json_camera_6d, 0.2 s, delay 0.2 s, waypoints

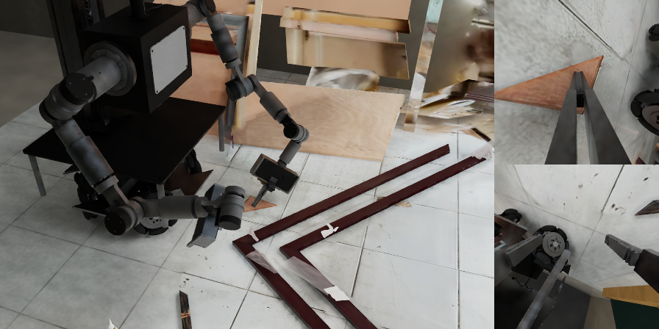R -158 195 1473, -42 40 82, -20 84 -51, 91. L 29 143 1823, -53 81 24, -84 -46 -30, 0. Camera 1166, 0 -83 -56
{"right": {"position": [-0.158, 0.195, 1.473], "rotation": [0.888, 0.374, 0.268, -0.197, 0.835, -0.513], "gripper": 0.091}, "left": {"position": [0.029, 0.143, 1.823], "rotation": [0.133, 0.365, -0.922, -0.835, -0.459, -0.302], "gripper": 0.000}}

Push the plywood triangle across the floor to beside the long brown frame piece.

{"right": {"position": [-0.158, 0.195, 1.474], "rotation": [0.890, 0.372, 0.264, -0.195, 0.834, -0.517], "gripper": 0.092}, "left": {"position": [0.047, 0.115, 1.865], "rotation": [0.143, 0.344, -0.928, -0.848, -0.442, -0.294], "gripper": 0.000}}
